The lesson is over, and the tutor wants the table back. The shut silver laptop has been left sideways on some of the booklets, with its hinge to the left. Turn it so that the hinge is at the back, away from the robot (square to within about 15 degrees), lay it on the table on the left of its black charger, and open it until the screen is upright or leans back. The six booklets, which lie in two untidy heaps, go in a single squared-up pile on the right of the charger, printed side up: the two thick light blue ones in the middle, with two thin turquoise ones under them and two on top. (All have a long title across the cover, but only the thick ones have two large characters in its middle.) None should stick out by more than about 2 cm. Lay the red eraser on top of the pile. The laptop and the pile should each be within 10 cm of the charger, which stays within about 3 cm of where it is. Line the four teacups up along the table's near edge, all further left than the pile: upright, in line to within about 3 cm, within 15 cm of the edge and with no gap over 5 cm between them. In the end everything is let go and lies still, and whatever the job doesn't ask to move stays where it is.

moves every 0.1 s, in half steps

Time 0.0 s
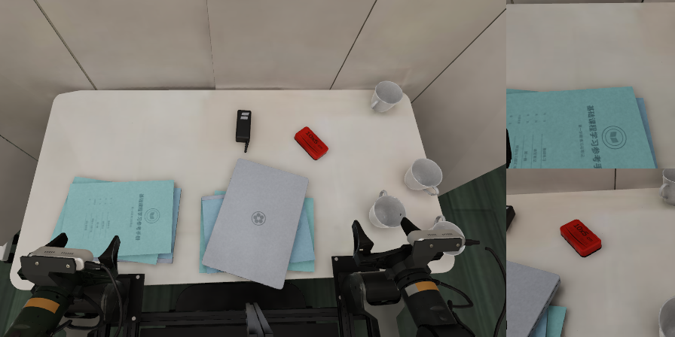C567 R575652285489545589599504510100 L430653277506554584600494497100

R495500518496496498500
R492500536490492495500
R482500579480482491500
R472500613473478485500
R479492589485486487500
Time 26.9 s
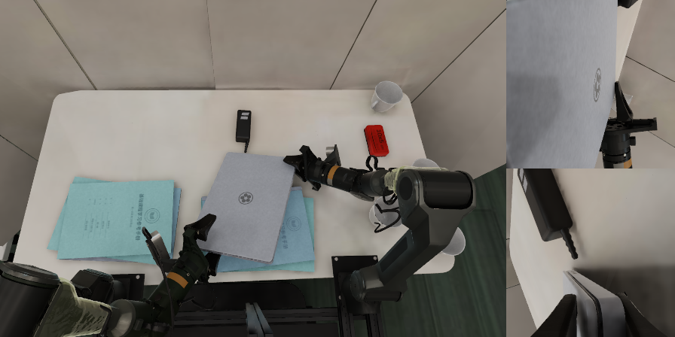C567 R534697338429552547539585465021 L489681286547541578486416552101

R460510500502490496490 L455532512499496518500
R460510500502490496490 L455534510497496518500
R458512498502490496490 L453536512497496520500
R458514496504488496490 L451536511497496520500
R458514496504488496490 L449538511497494522500
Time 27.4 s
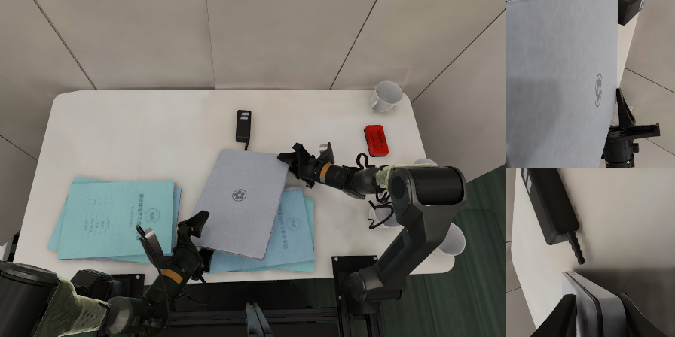C567 R530698341429551549538586466021 L484683289544541580488415551101

R458514496502486496490 L449538511497494522500
R458514494502486494490 L447540511497494522500
R456514494502486494490 L445540511495494524500
R456514492500486494490 L441540513495492524500
R456516492500486496490 L439540515495492526500
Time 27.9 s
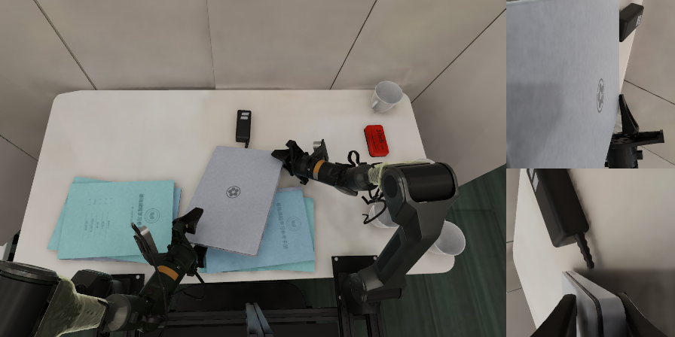C567 R526698343429551549539586467021 L481684291540542581490414550101

R456516490500486496490 L437538513495492524500
R455518488500488496490 L435536515497492524500
R455516488500488494490 L433536514497490524500
R453518487498490494490 L431536516497488524500
R455518488498490494490 L429534516497488524500
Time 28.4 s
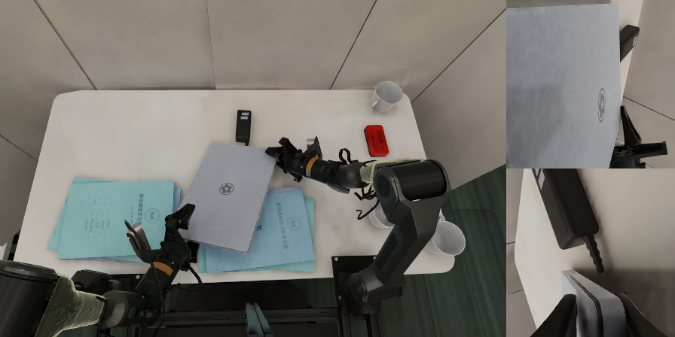C567 R521698345429550550539586468021 L475685294534543584491413549101

R455518486498490496490 L427532520497488526500
R455522486496492496490 L423532522497486526500
R457522482496494496490 L425530524496492534500
R459522480496496496490 L427530524496498544500
R465522478496498494490 L437532521493506548500
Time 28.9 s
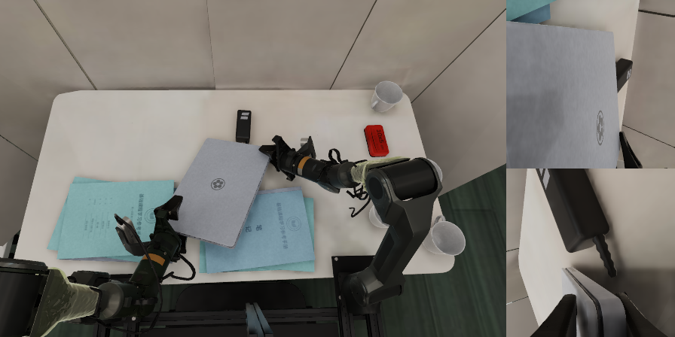C567 R517698347431550552536587466021 L466686300524545586496412547101

R500500500500500500490 L500500500500500500500
R500500500500500500490 L500500500500500500500
R498502496 L498504498
R496502496 L500510496496502506500
R496502494 L500510496496502506500
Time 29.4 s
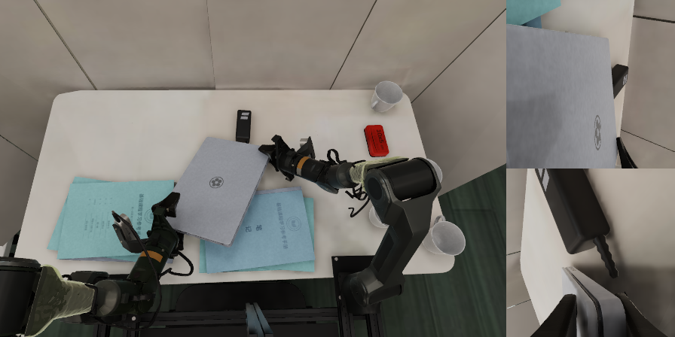C567 R516698347431550553535587464021 L465685301523544587496411546101

R494504492500496498506 L496512496496502508500
R492504492 L492514496495502510500
R491506487 L484518497495500510500
R487508485 L476520499495500510500
R487512483498496496500 L468524500495500514500
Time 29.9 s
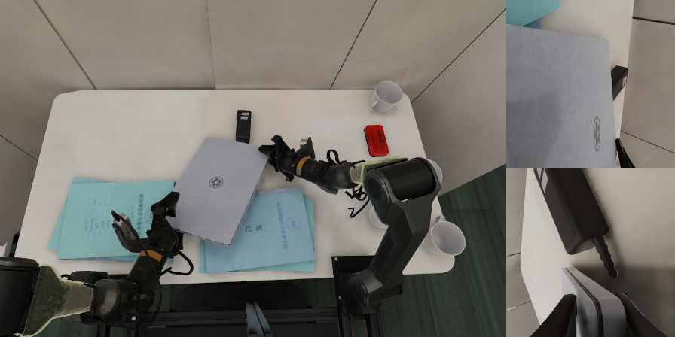C567 R516699347432550553535586464021 L464685301523544587496411546101

R483514479498496494500 L460528500495502518500
R477516477498494494500 L458532502492508532500
R473516475500494494500 L456538504488512545500
R471516472500492494500 L454544504479514549500
R472516470500490494500 L454550502473516547500
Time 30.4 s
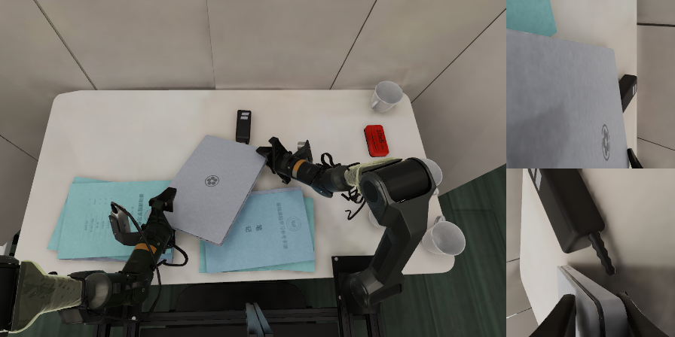C567 R515699346434551555533586461022 L461685304520547586508412547101

R472516470500490492500 L450548501470510534500
R471516472502492492506 L450546503469506522500
R473516473502496492500 L450540507475502517500
R473514475502498492500 L454536508479504515500
R475512479502502492500 L455528512487504515500
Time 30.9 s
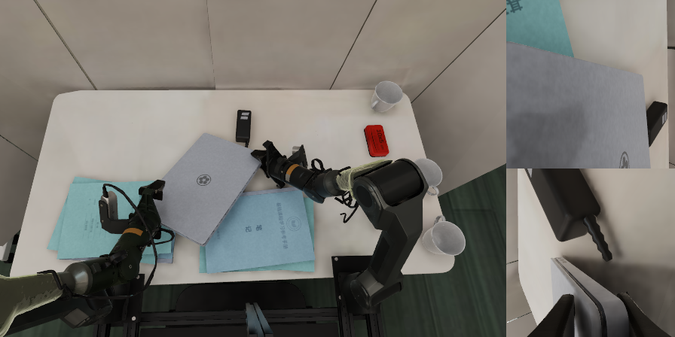C567 R511700344436551557532585459023 L451689309514560579514420558101

R475510481502502494500 L457524514491506518500
R477508481502502494500 L463522512493508518500
R479508481502502494506 L468522508493508514500
R481508483502502492500 L474524507491508512500
R483508485504500492500 L476524507491508510500
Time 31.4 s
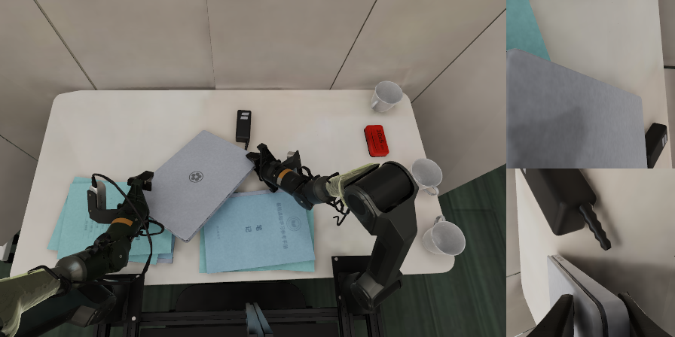C567 R507701342441552562528585455024 L442689315510559580519420557101

R483506487504500492500 L480524505493508510500
R485504489504500494500 L482522507494508508500
R485506489504500494500 L479518509498506506500
R482504491502502494500 L477514513500506504500
R482504491502502494500 L477510515502506502500
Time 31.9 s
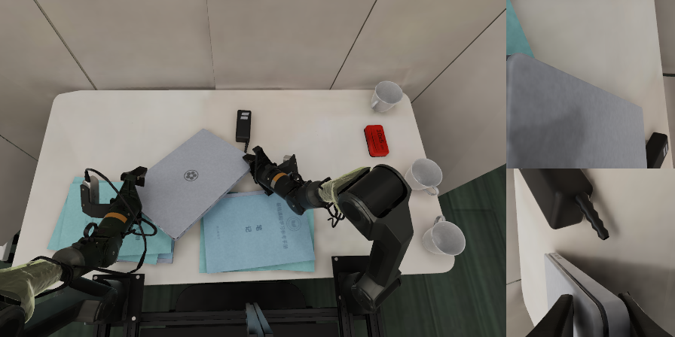C567 R505701341444553564527585454024 L438690318511558581521419555101

R482504493502502494500 L477508517504504500500
R480500495504502496500 L477506519506504498500
R480500497504504496500 L477504521510504495500
R480502497502504496500 L479502523510506495500
R480502497502504496500 L481502525508510494500
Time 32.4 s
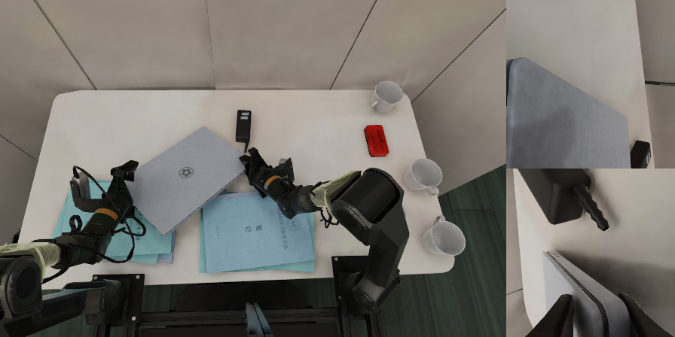C567 R502701340449553568525584452025 L432690323515550585518414548101

R480502497502504496500 L483502527504514494500
R480502499502506498500 L482502533502516496500
R478500499502508498500 L482500539500518498500
R478498499502508498500 L482500541500520498500
R476498499502510498506 L479500549500522496500
